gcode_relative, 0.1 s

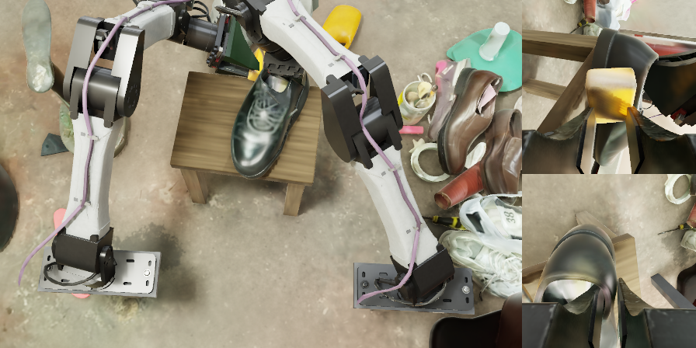R 389 -62 330, 21 -41 -89, -28 -90 34, 14. L 414 28 316, -9 -94 -32, -8 -32 95, 30. Camera -115 -15 1292, 30 2 -95, 5 -100 0

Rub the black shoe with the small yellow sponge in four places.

T1 G91 G1 X0.0 Y0.0 Z0.0 A0.0 B0.0 C0.0 S0.0
T2 G91 G1 X0.0 Y0.1 Z-0.9 A0.2 B0.1 C-0.1 S17.9
